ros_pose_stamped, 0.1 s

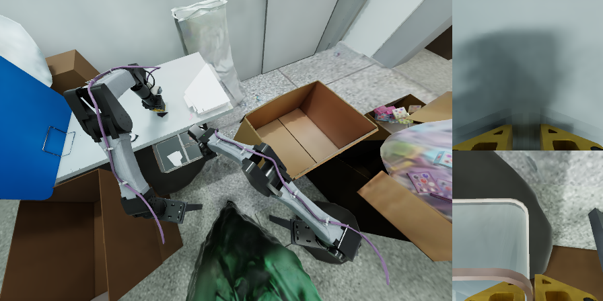R 297 193 -93, 8 25 -96, -82 -53 -21, 2. L 496 484 13, 19 4 -98, 19 -98 0, 13. Camera 57 11 559, 38 11 -92, 14 -99 -6
right_pose: {position: {x: 0.2972, y: 0.1931, z: -0.0928}, orientation: {x: -0.873, y: 0.468, z: 0.024, w: 0.132}}
right_gripper: {position: 0.0018}
left_pose: {position: {x: 0.4964, y: 0.4845, z: 0.0128}, orientation: {x: -0.991, y: -0.095, z: -0.095, w: 0.009}}
left_gripper: {position: 0.0131}

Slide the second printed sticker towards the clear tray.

right_pose: {position: {x: 0.2973, y: 0.1931, z: -0.0929}, orientation: {x: -0.873, y: 0.468, z: 0.024, w: 0.133}}
right_gripper: {position: 0.0000}
left_pose: {position: {x: 0.4767, y: 0.4744, z: 0.0059}, orientation: {x: -0.992, y: -0.099, z: -0.080, w: 0.009}}
left_gripper: {position: 0.0126}
